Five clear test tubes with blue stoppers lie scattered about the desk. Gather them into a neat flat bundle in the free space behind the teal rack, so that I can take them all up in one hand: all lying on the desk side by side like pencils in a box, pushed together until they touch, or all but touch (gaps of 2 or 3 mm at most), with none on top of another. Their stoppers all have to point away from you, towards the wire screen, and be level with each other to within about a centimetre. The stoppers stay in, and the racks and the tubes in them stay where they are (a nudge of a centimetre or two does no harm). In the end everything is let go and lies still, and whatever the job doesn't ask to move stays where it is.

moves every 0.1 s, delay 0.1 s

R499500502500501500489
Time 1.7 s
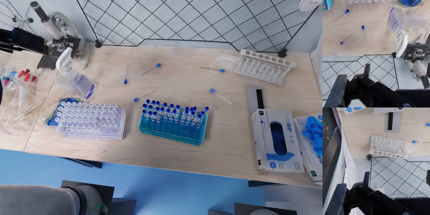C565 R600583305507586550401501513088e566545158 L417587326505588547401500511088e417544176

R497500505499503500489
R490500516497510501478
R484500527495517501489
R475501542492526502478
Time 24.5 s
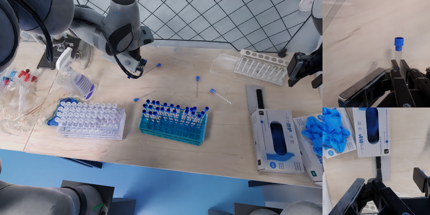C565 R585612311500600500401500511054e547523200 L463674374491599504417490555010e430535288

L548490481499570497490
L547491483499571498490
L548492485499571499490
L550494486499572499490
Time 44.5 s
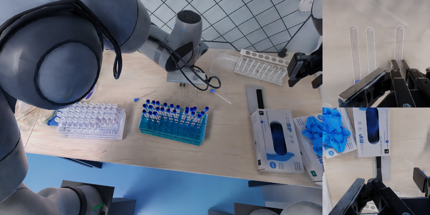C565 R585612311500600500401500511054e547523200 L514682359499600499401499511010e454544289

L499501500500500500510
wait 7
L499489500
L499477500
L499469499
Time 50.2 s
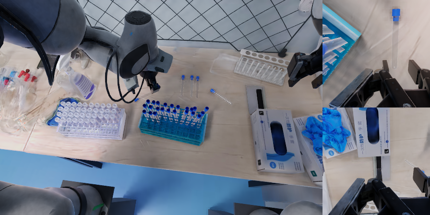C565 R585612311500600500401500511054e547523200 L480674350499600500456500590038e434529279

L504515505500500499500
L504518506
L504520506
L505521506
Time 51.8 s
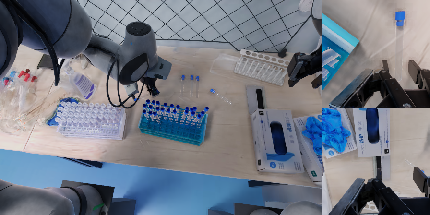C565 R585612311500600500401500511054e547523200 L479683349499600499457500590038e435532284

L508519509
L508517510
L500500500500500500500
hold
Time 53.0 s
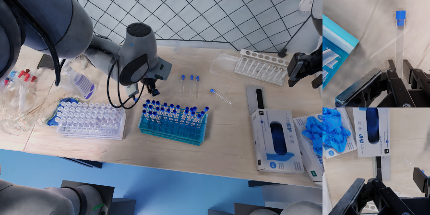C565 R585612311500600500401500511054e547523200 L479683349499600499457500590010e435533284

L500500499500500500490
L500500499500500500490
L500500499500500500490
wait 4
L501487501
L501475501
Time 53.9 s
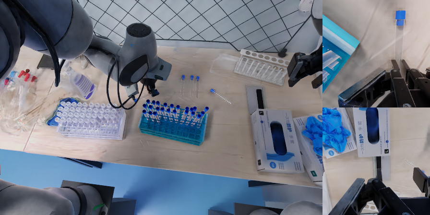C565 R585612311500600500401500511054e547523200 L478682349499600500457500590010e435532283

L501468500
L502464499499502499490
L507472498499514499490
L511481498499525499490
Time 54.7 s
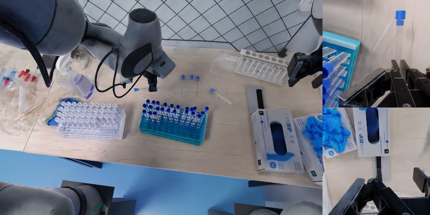C565 R585612311500600500401500511054e547523200 L484670347498600501510500599010e434527276

L532504512499570499490
L534507514498570499490
L536510515498570499490
L537511516497570498490
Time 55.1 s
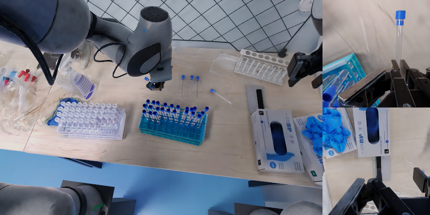C565 R585612311500600500401500511054e547523200 L491668347497600502574501567010e434528278

L536511517497566498490
L535510517497561498490
L529517516497548498490
L525524515498536497490
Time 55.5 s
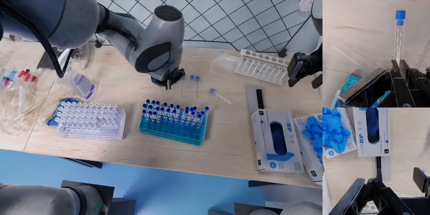C565 R585612311500600500401500511054e547523200 L499669348497600502600503508010e433532283

L519527513498522497490
L515527512498512497490
L514524512498505496490
L513521513499503496490
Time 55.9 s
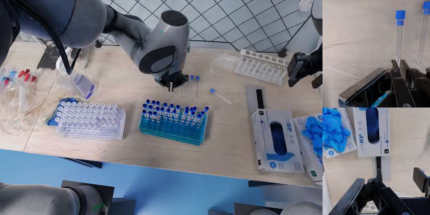C565 R585612311500600500401500511054e547523200 L501675348497600500599503490010e433535288

L512519514500501496490
L511518514500501497490
L511517514500500497490
L512516513
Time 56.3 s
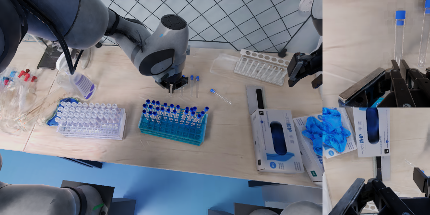C565 R585612311500600500401500511054e547523200 L500678348497600500599503489010e433537290

L513514513500500497490
L513512513501500497490
L512511513501500497490
L512510513501500497490
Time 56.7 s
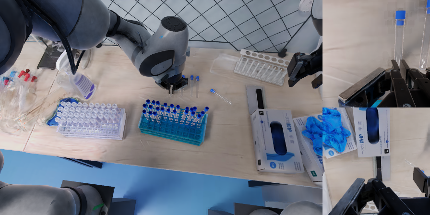C565 R585612311500600500401500511054e547523200 L501679349497600500599502488010e434538291

L511509512500499497490
L511509512500499497490
L511509512500499497490
L512509512500499497490
L512509512500499497490
L512509512500499497490
L511509512500499497490
L511509512500499497490
L510510510
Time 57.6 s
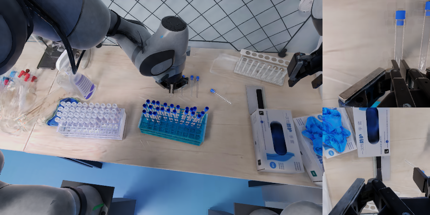C565 R585612311500600500401500511054e547523200 L501679350498600500599502488010e434538291

L509509508
L508509507
L507508506
L507507506
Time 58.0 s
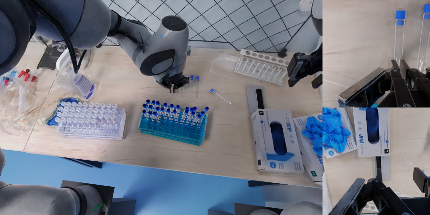C565 R585612311500600500401500511054e547523200 L502680350498600500599502488010e434539292

L507507506
L507507506
L507507506
L506507506
L505506504
L503503503
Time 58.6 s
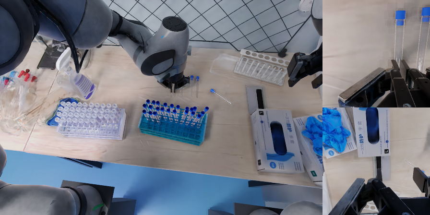C565 R585612311500600500401500511054e547523200 L503681351500600500599500488010e434541294

L501501501
L500499501
L500498501
L500498501
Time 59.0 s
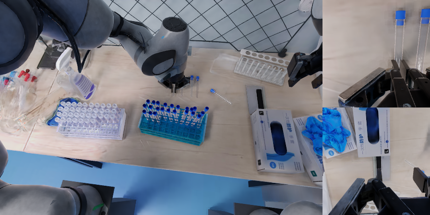C565 R585612311500600500401500511054e547523200 L504682352500600500599500488010e434542295

L500500501
L500503502
L500503501500500500514
L500503501500500500510
L500501501500499500510
hold
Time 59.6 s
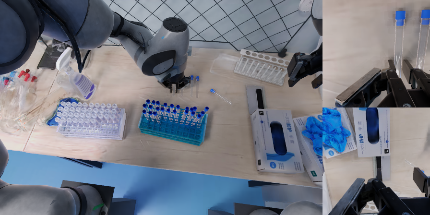C565 R585612311500600500401500511054e547523200 L504683352500600499599500488021e434542295

hold
hold
hold
hold
hold
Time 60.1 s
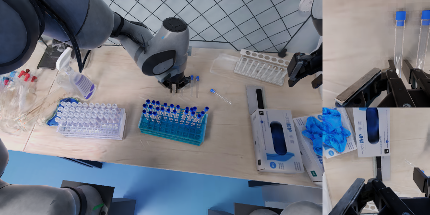C565 R585612311500600500401500511054e547523200 L504683352500600500599500489020e434542295

hold
L499488500
L499476500
L500468500
L499463497
L509465493499493501511
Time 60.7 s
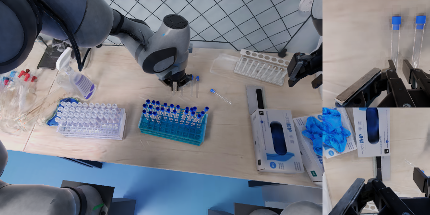C565 R585612311500600500401500511054e547523200 L505679354501600501599499489020e434541295

L520471488499485501511
L544479483498472501522
L564486479498463501512
L580490478498456501523
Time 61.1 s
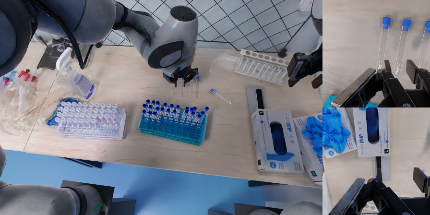C565 R585612311500600500401500511054e547523200 L515673352501600502599499512043e438540292

L588495479497453500512
L586499482496454499511
L580503486496456499500
L563505492495465499500
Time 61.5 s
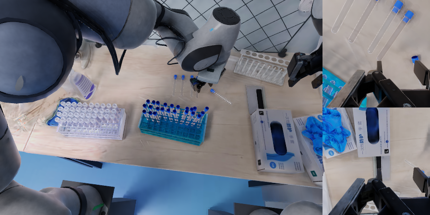C565 R585612311500600500401500511054e547523200 L540670346500600504583498555055e452544291

L549506495495472499500
L530508498495483499500
L517510499496489499500
L508507499496494499500
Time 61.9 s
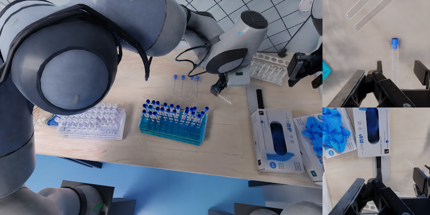C565 R585612311500600500401500511054e547523200 L552673345499600503569498572055e460551291

L504503498496497499500
L504498497496498499500
L505496496497499499500
L505495495497499499500
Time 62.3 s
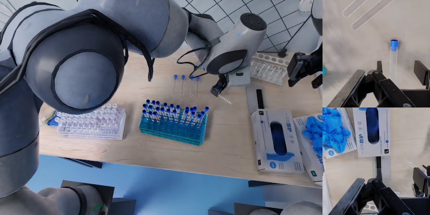C565 R585612311500600500401500511054e547523200 L552675346499600503568498574055e461553292

L504496494497499499500
L504496494497499499500
L504496494497499499500
L504496494497499499500
L504496494497499499500
L503496495497499500500
L502496496
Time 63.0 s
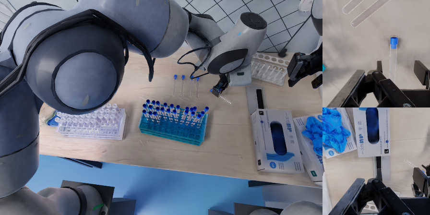C565 R585612311500600500401500511054e547523200 L553675345500600501566499575055e461553292

L500497498
L499498499
L498499500
L498499500
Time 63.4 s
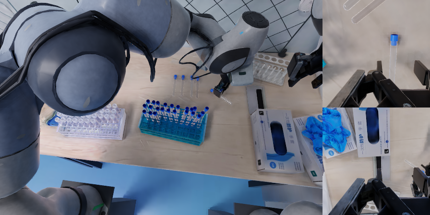C565 R585612311500600500401500511054e547523200 L553674344500600500566500575055e462553292

hold
hold
hold
L500502500500502500483
L501505501500502500483
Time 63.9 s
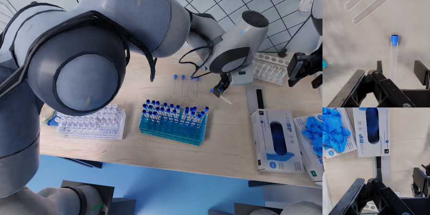C565 R585612311500600500401500511054e547523200 L553674344500600500566500575054e462553292

L501507502500501500485
L502509502
L503511503
L504512504
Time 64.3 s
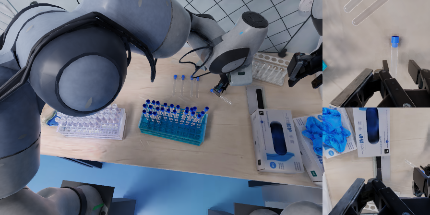C565 R585612311500600500401500511054e547523200 L552676344499600500567501574038e462553292

L504513503
L504513503
L504512503
L505512503
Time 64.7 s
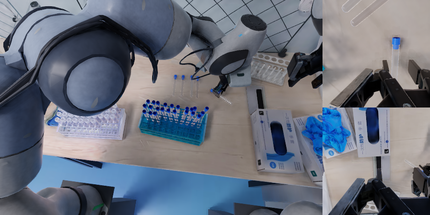C565 R585612311500600500401500511054e547523200 L552678344498600499567502575038e463555293

L505512503
L505512503
L504512504
L504512504
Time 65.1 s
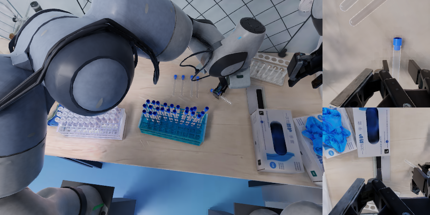C565 R585612311500600500401500511054e547523200 L553681344498600499567502575038e464556293

L504512504
L504512504
L504512504
L504512504
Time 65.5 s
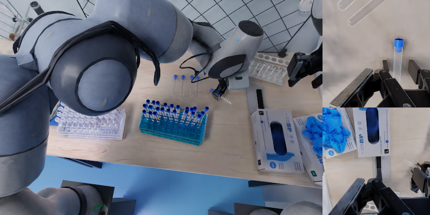C565 R585612311500600500401500511054e547523200 L552683344498600498566502575038e464557294

L504512504
L504514504
L504514504
L504514504
L500500500500500500500
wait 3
L500499500
L500498500
L500498500500500500462
L500498500500500500462
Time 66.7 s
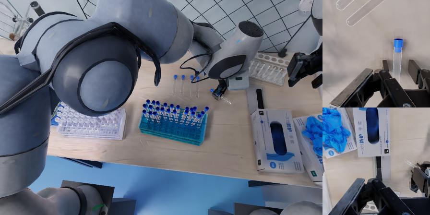C565 R585612311500600500401500511054e547523200 L553683344498600499567502575037e465558294

L500498500500500500464
L499499499500500500481
L499499499500500500490
L499499499500500500490
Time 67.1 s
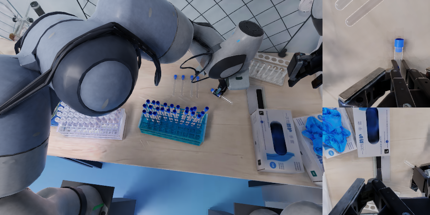C565 R585612311500600500401500511054e547523200 L553683345499600499566502575010e465558294

L499499499500500500490
L499499499
L499499499
L498499499
L498499499
L498487500
L497475500
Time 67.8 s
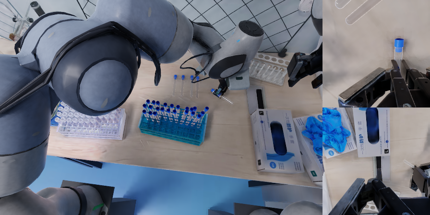C565 R585612311500600500401500511054e547523200 L553683344499600498566502575010e464557294

L497467501
L495461502501502501490
L489465507501513501490
L483472511501524501490
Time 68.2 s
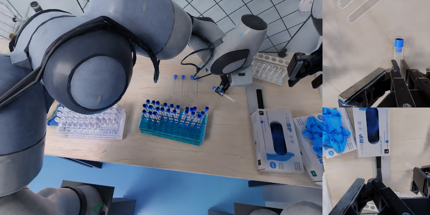C565 R585612311500600500401500511054e547523200 L554676345499600498569502573010e462556294

L474481519501541500490
L466488525501553500490
L463493527502558499490
L464495525501557499490
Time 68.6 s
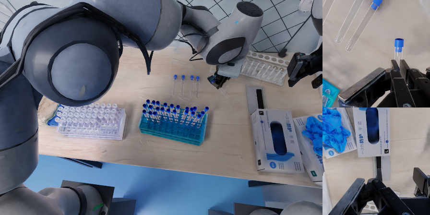C565 R585612311500600500401500511054e547523200 L547672352500600499594501534010e457554296

L472505516501546500490
L480514510501535500490
L490519502501522500490
L498520497501513500490
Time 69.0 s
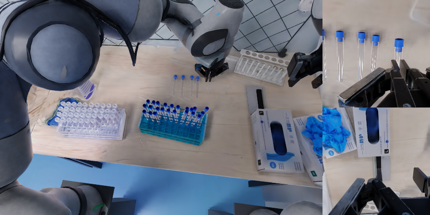C565 R585612311500600500401500511054e547523200 L539674358499600499600501494010e452554299

L502518496501507499490
L502515497501504499490
L502512498502503499490
L501511499
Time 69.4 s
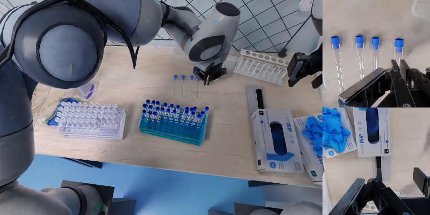C565 R585612311500600500401500511054e547523200 L539679357500600498600500490010e452557301

L501509500
L500508500
L499506501
L499505501
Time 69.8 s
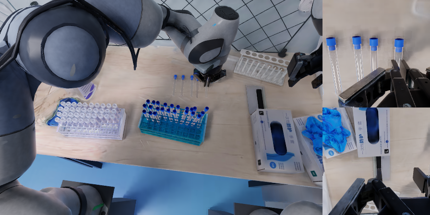C565 R585612311500600500401500511054e547523200 L540681357500600498599500489010e452558301

L499504501
L499503501
L499502501
L499502501
